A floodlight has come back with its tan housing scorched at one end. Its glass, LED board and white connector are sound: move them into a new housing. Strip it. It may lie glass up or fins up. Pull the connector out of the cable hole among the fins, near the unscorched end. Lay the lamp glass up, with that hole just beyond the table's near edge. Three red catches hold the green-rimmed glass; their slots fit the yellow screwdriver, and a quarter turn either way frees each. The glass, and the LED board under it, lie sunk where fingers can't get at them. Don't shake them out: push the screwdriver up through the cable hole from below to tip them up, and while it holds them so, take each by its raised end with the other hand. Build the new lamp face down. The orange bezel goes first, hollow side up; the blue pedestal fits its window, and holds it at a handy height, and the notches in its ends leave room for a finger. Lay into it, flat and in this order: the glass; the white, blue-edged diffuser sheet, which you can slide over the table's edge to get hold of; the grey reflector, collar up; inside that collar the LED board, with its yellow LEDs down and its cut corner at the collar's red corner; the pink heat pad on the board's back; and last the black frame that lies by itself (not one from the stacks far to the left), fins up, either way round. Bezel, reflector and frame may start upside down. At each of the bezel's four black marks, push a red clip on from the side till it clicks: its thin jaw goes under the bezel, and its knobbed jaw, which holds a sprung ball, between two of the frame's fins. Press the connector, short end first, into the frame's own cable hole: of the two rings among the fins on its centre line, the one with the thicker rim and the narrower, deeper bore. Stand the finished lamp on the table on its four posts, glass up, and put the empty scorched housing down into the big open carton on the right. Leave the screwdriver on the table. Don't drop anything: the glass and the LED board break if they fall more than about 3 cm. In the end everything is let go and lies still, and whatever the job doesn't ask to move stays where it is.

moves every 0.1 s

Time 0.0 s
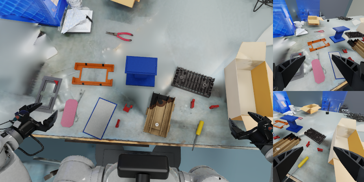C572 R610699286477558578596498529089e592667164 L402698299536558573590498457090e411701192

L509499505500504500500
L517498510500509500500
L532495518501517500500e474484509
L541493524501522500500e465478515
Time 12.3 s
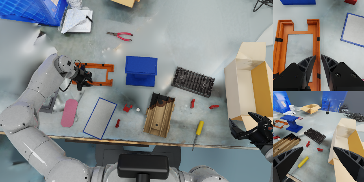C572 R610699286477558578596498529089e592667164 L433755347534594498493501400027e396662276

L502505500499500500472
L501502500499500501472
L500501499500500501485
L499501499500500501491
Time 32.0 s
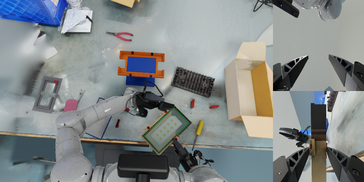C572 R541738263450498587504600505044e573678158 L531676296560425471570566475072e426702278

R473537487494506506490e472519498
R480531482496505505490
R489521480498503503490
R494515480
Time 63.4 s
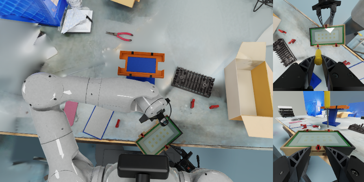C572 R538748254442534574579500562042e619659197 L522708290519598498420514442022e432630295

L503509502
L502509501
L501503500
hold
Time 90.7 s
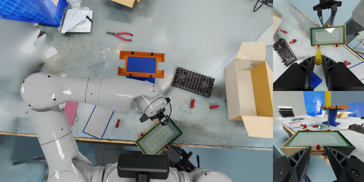C572 R538748254442534574579500562042e619659197 L522708290520598498420515442022e431628295

L503510500
L500505500
hold
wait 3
L500502501
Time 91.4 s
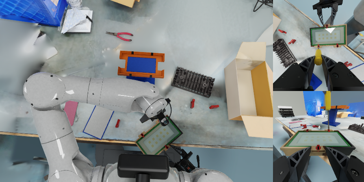C572 R538748254442534574579500562042e619659197 L523711290520598498420515442022e432630295

L501502502500501500490
L500502501
L500502500
L500503499
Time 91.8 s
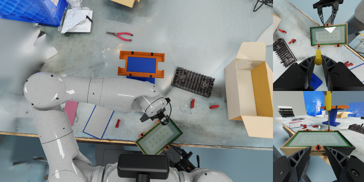C572 R538748254442534574579500562042e619659197 L523711291520598498420515442022e432630296

L501503499
L501502498
L501502499
L501502499
L501503499
L501504499
L501505499
L501505499
L501505499
L501505499
L501505499
L501505499
L501505499
L501505499
L501505499
L501505499
L501505499
L501505499
L501505499
L501505499
L500502498
L500498497
L500499498
L500499498
L500500498
L500501499
L500501499
L500502499
L501503499
L501503499
L500504499
L500506499
L501506499
L501505499
L500505499
L500505499
L500505499
L500506499
L500506499
L500505499
L500505499
L500505499
L500505499
L500506499
L500506499
L500502499
L501498498
L501499498
hold
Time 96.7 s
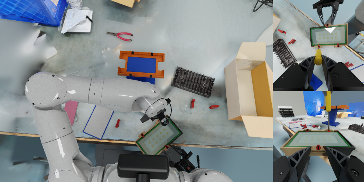C572 R538748254442534574579500562042e619659197 L523712290520598498420515442022e433630296

L500500499
L500501499
L500502499
L500502499
L500503499
L500504499
L500505499
L500506499
L500506499
L500506499
L500506499
L500506499
L500506499
L500506499
L500506499
L500506499
L500506499
L500506499
L500506499
L500506499
L500506499
L500502499
L500498499
hold
hold
L500500500
L500501500
L500502500
L500502500
L500503500
L500504500
L500505500
L500506500
L500506500
L500506500
L500506500
L500506500
L500506500
L500506500
L500506500
L500506500
L500506500
L500506500
L500506500
L500506500
L499506500
L499502500
L499498500
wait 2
L500501500
L500502500
L500502500
L500503500
L500503500
L500504500
L500505500
L500506500
L500506500
L500506500
L500506500
L500506500
L499506500
L499506500
L500506500
L500506500
L500506500
L500506500
L500506500
L500506500
L500506500
L498498500
L497490500
L497487501499500500490
L499487503499499499490
L501499503
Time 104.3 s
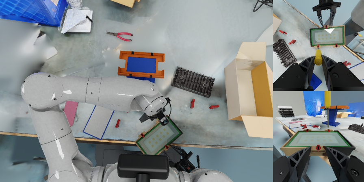C572 R538748254442534574579500562042e619659197 L522708290520598496420514442022e431629295

L503510502
L502510501
L500505500
hold
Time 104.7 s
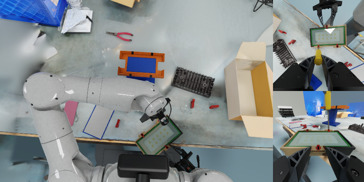C572 R538748254442534574579500562042e619659197 L523710290520598496420514442022e432630295

hold
L500502501
L501503502501501500490
L501503501
L501503500
L500503500
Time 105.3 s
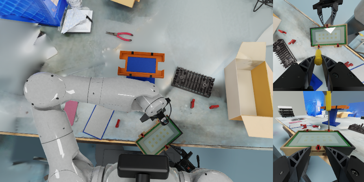C572 R538748254442534574579500562042e619659197 L523711291520598497420515442022e432630296

L500503500
L501502500
L501502500
L501503500
L501503500
L501504500
L501505500
L501505500
L501505500
L501505500
L501505500
L501505500
L501505500
L501505500
L501505500
L501505500
L501505499
L500505499
L501505500
L501505500
L500502499
L500499499
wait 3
L500501499
L500502499
L500502500
L500503500
L500504500
L500505500
L500506500
L500506500
L500506500
L500506500
L500506500
L500506500
L500506500
L500506500
L500506500
L500506500
L500506500
L500506500
L500506500
L500506500
L500502499
L500498499
hold
hold
L500501500
hold
L500502500
L500502500
L500503500
L500504500
L500505500
L500506500
L500506500
L500506500
L500506500
L500506500
L500506500
L500506500
L500506500
L500506500
L500506500
L500506500
L500506500
L500506500
L500506500
L500502500
L499499500
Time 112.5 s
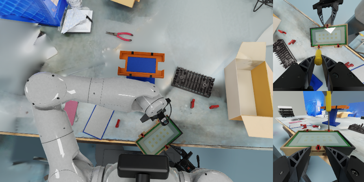C572 R538748254442534574579500562042e619659197 L523712290521598497420515443022e432630296

L499499500
hold
L500501500
hold
L500502500
L500503500
L500503500
L500504500
L500505500
L500506500
L500506500
L500506500
L500506500
L500506500
L500506500
L500506500
L500506500
L500506500
L500506500
L500506500
L500506500
L500506500
L500506500
L500502500
L500499500
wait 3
L500501500
L500502500
L500503500
L500503500
L500504500
L500505500
L500507500
L500506500
L500506500
L500506500
L500506500
L500506500
L500506500
L500506500
L500506500
L500506500
L500506500
L500506500
L500506500
L500506500
L498498500
L497490500
L497487500
L500487501500500499490
L502499501
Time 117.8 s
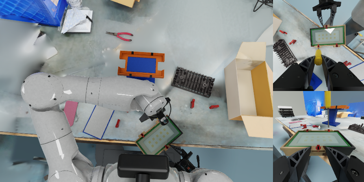C572 R538748254442534574579500562042e619659197 L522708290520598497420515443022e431629295

L503509501
L502509501
L500505499
hold
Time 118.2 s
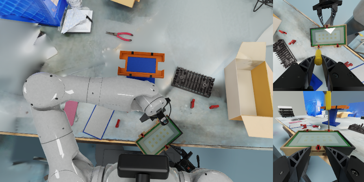C572 R538748254442534574579500562042e619659197 L523711290521598496420515443022e432630295

hold
L500502500500499500490
L500503500
L500503500
L501502500
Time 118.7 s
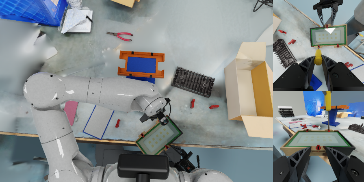C572 R538748254442534574579500562042e619659197 L523711290521598497420515442022e432631296

L501502500
L501502500
L500502500
L500502500
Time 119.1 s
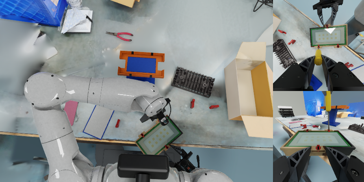C572 R538748254442534574579500562042e619659197 L523712290521598497420515442022e432631296

L501503500
L501503500
L501504500
L501505500
L501505500
L501505500
L501505500
L501505500
L501505500
L501505500
L501505500
L501505500
L500505500
L500505500
L501505500
L501505500
L500505500
L500502500
L499499501
hold
hold
hold
L500501501
L500502500
L500503500
L500503500
L500504501
L500505500
L500506500
L500506500
L500506500
L500506500
L500506500
L500506500
L500506500
L500506500
L500506500
L500506500
L500506500
L500506500
L500506500
L500506500
L499502500
L499498500
hold
hold
L500501500
hold
L500502500
L500502500
L500503500
L500504500
L500505500
L501506500
L501506500
L500506500
L500506500
L500506500
L500506500
L500506500
L500506500
L500506500
L500506500
L500506500
L500506500
L500506500
L500506500
L501502499
L501499499
hold
hold
hold
L501501499
L500502499
L500503499
L500503499
L500504499
L500505499
L500507499
L500506499
L500506500
L500506500
L500506500
L500506499
L500506499
L500506500
L500506500
L500506499
L500506499
L500506499
L500506499
L500506500
L500502499
L500499499
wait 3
L500501500
L500502500
L500503500
L500503500
L500504500
L500505500
L500507500
L500507500
L500506500
L500506500
L500506500
L500506500
L500506500
L500506500
L500506500
L500506500
L500506500
L500506500
L500506500
L500506500
L498498500
L497490500
L497487500
L500487502
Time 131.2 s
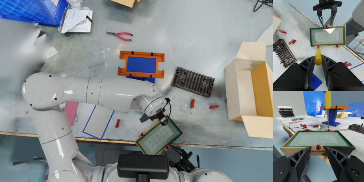C572 R538748254442534574579500562042e619659197 L522709290520598496420514442022e432630295

L502499502
L503509502
L502509501
L500504500
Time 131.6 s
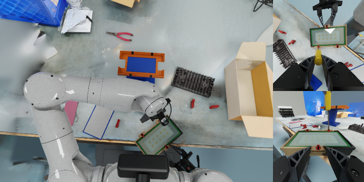C572 R538748254442534574579500562042e619659197 L523711290521598496420515442022e432630296

hold
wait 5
L499501501
L499501501
L500502501
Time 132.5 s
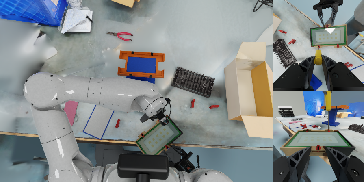C572 R538748254442534574579500562042e619659197 L523711290521598497420515442022e432630296

L500502500
L500502500
L500502500
L500502500
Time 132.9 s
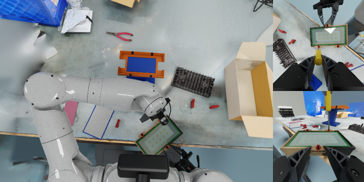C572 R538748254442534574579500562042e619659197 L523712291521598497420515442022e432631296

L501502500
L501503500
L501503500
L501504500
L501505500
L501505500
L501505499
L501505499
L501505499
L501505500
L501505500
L501505499
L501505499
L501505499
L501505500
L501505500
L500505499
L500505499
L501502499
L501498498
L501499498
L500499498
L500500498
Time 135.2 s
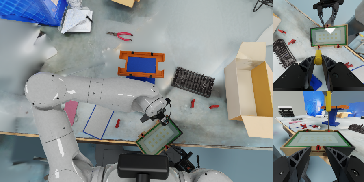C572 R538748254442534574579500562042e619659197 L523712290521598497420515442022e432631296

L500501499
L501502499
L501502499
L501503499
L501503499
L501505499
L501506499
L500506499
L500506499
L500506499
L500506499
L500506499
L500506499
L500506499
L500506499
L500506499
L500506499
L500506499
L500506499
L500506499
L500502499
L500499499
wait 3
L500501499
L500502499
L500503500
L500503500
L500504500
L500505500
L500507499
L500506499
L500506500
L500506500
L500506500
L500506499
L500506499
L500506500
L500506500
L500506500
L500506499
L500506499
L500506500
L500506500
L500502499
L500498499
hold
hold
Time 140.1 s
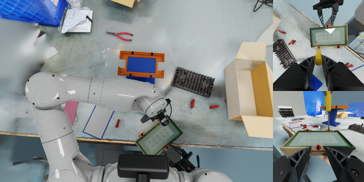C572 R538748254442534574579500562042e619659197 L524712290521598497420515442022e433631296

L500500501
L500501501
L500502500
L500503500
L500503500
L500504500
L500505500
L500506500
L500506500
L500506500
L500506500
L500506500
L500506500
L500506500
L500506500
L500506500
L500506500
L500506500
L500506500
L500506500
L500506500
L500502499
L500498499
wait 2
L500501500
hold
L500502500
L500503500
L500503500
L500504500
L500505500
L500506499
L500506499
L500506500
L500506500
L500506500
L500506500
L500506500
L500506500
L500506500
L500506500
L500506500
L500506500
L500506500
L500506500
L500500500
L500495500
L501495501500504500490
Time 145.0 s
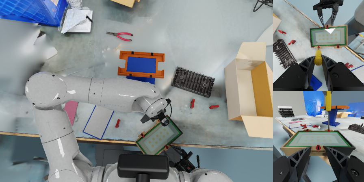C572 R538748254442534574579500562042e619659197 L524711289521598496419515443022e433631296

L501496502500507500490
L501499505500513500490
L501500506500518500490
L501501508500521500490
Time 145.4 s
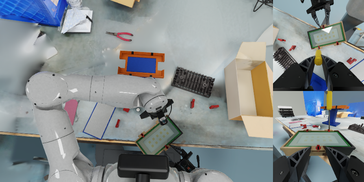C572 R538748254442534574579500562042e619659197 L524711291520598491409515462022e434630296

L501501508500523500490e505508504
L501501508500523500490e506510505
L503501506499523500490
L503501506499522500490
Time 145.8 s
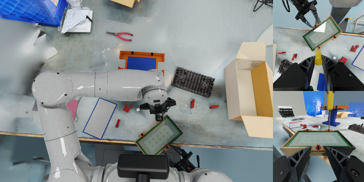C572 R538748254442534574579500562042e619659197 L525711293516598485401515491022e436632297

L502501506499520500490
L502501504500515500490
L502500503500510500490
L501500501500505500490e504493499
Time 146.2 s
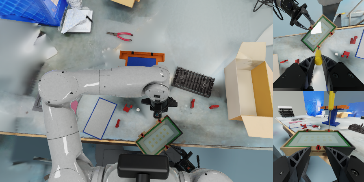C572 R538748254442534574579500562042e619659197 L525711294512598481402514514022e440633298

Le502493498
hold
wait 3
L500501500
L500502500
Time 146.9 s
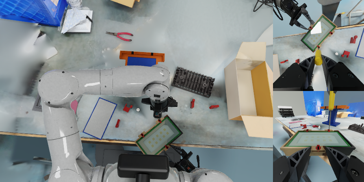C572 R538748254442534574579500562042e619659197 L525711295512598482402514515022e440632298

L500503500
L500503500e503491498
L500503499e503490497
hold
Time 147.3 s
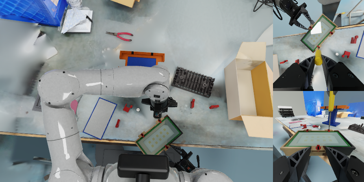C572 R538748254442534574579500562042e619659197 L525712295512598481402515515022e441630297

L500501500
hold
L501502500
L501503500
L501503500e503494498
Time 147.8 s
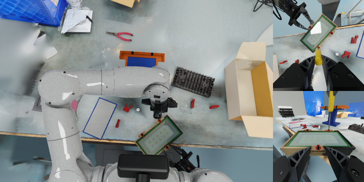C572 R538748254442534574579500562042e619659197 L525713294511598482402514515022e442629297

L501503500e503493498
hold
hold
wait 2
L500500500499496500490
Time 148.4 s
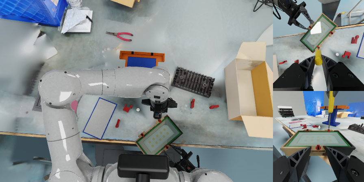C572 R538748254442534574579500562042e619659197 L525713294511598482402514514022e442628297

L500500500499491501490
L501500500498484502490
L501500500497480502490
L501500500496475503490
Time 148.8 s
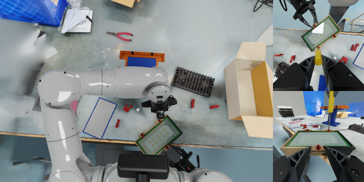C572 R538748254442534574579500562042e619659197 L525714294512597481401510489022e442627296

L501500500496471503490
L501499499496470504490
L500499499496469504490e493509502
L500499499496469504490e492513503
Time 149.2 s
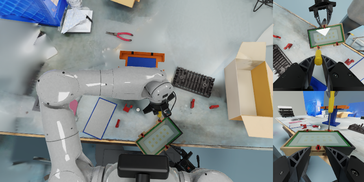C572 R538748254442534574579500562042e619659197 L526713294514597483416503447022e441628297

L500500499495469503490
L501500499495469503490
L501500499496469504490
L501500498496470504490
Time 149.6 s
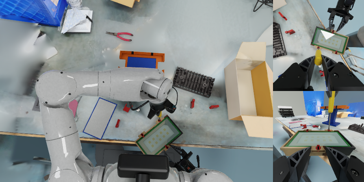C572 R538748254442534574579500562042e619659197 L526713295516598485449495414022e439631297

L501500498496470503490
L501500498496474502490
L498500500497479503490
L498500500498486503490
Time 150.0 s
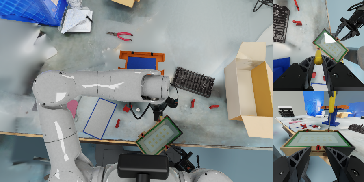C572 R538748254442534574579500562042e619659197 L526713294518597486482489402022e439627296

L498500499498490503490e507480493
L498500499499495502490e505487495
L498500499
hold
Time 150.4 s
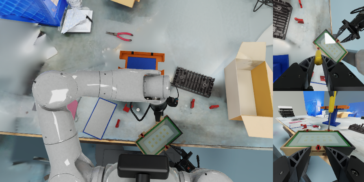C572 R538748254442534574579500562042e619659197 L526713294517598486488488401022e441622294

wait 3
L498493501
L498486502
L497485500500503500490
L497487500501506499490e504475487
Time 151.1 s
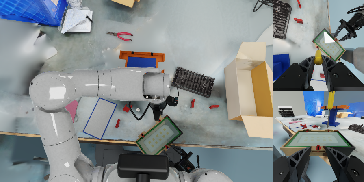C572 R538748254442534574579500562042e619659197 L525709294517597485485487402022e440619292

L495492496502513499490e506472485
L490496495503518500490
L489499489503525499490
L487499487503530499490e500488492
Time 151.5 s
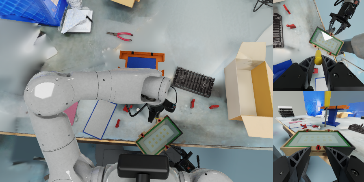C572 R538748254442534574579500562042e619659197 L522708291514598484461490408022e441612288

L485498486502533499490e498491493
L485498486502533499490
L485499485502533498490
L485498485502534498490
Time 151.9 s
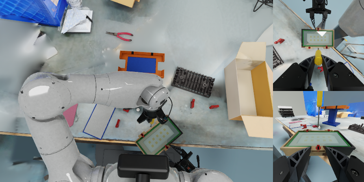C572 R538748254442534574579500562042e619659197 L516708285508598481422494437022e440609286

L486498485502534498490e488507502
L487498485502533497490e486511505
L488499483499532496490
L487498484499531497490
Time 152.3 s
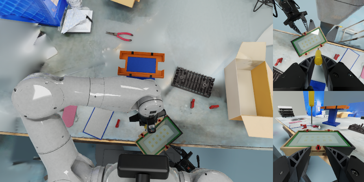C572 R538748254442534574579500562042e619659197 L509707279501598481401499487022e436612287

L490499487500526498490
L492501489500521498490
L495507493500513499490e496510506
L498512495500506499490e498512508
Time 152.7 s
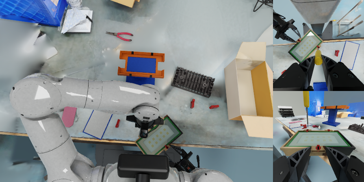C572 R538748254442534574579500562042e619659197 L506709276498598482401500513022e434613287

L500509496
L500503498
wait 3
L500501499
L500503499501501500490
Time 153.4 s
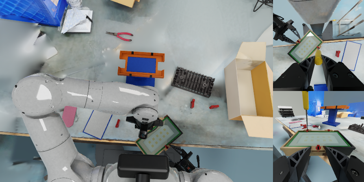C572 R538748254442534574579500562042e619659197 L506710275498598481401501514022e434615289

L500503499
L500502499
L500502499
L500503499
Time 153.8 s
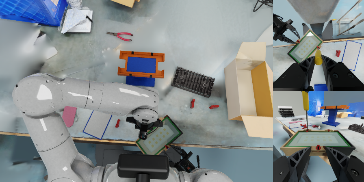C572 R538748254442534574579500562042e619659197 L506711275498598482401501515022e434615289

L500503499
L500502500
L500502500
L500503499
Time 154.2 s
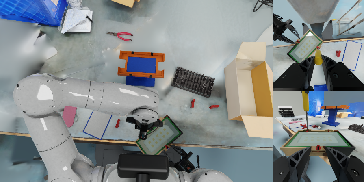C572 R538748254442534574579500562042e619659197 L506712275498598482401501515022e434615289

L500503499
L500504499
L500503500
hold
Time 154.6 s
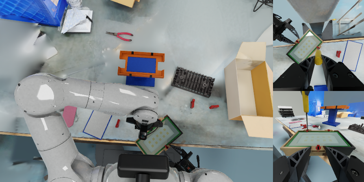C572 R538748254442534574579500562042e619659197 L506713275498598482401501515022e435616289

hold
hold
L500500499500496500490
L500500499500491500490
L500499500500485501490
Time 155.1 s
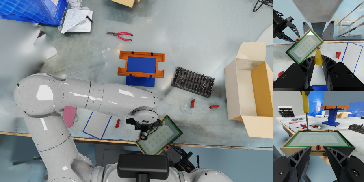C572 R538748254442534574579500562042e619659197 L506713275499598482400500505022e434616289

L501499500500480502490
L501499499500474502490
L501499499500471503490e491508502
L501499499500470503490e490511504
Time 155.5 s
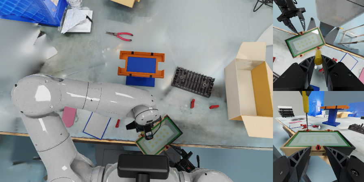C572 R538748254442534574579500562042e619659197 L506713275502599483406496467022e432616289

L501499498499469502490
L500499499499468502490
L501499498499469503490
L501499498500469503490
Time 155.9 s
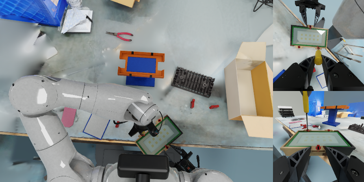C572 R538748254442534574579500562042e619659197 L506713275505599485431492428022e429619290

L501499498500469503490
L501499498499470502490
L501499497499470502490
L499499498500474503490e510467484
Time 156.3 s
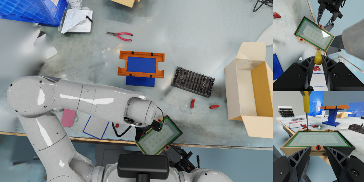C572 R538748254442534574579500562042e619659197 L507713275508599487469490405022e428619289

L498499499500477504490e511470485
L498499499500484503490
L498499499500490502490
L499500498500496501490e507484490
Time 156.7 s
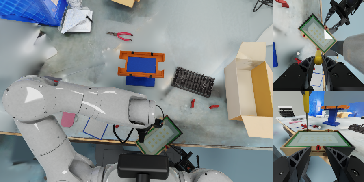C572 R538748254442534574579500562042e619659197 L507713275508599489490490401022e432611285

Le506488492
hold
hold
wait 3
L499493500
